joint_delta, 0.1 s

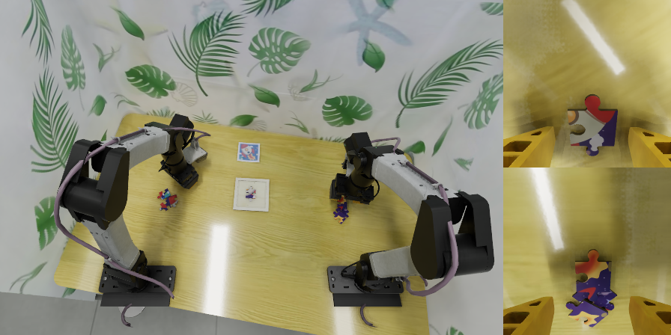R joints 7 84 48 -54 1 17, 227 -283 46, 0 0 -100, -17 -98 0, 49. L joints -16 108 65 -48 0 24, 308 223 12, 0 0 -100, -65 -76 0, 49. Camera -91 11 844, 47 -1 -88, 0 -100 1

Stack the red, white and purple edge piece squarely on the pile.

R500509501500499500501 L499502498500500499501
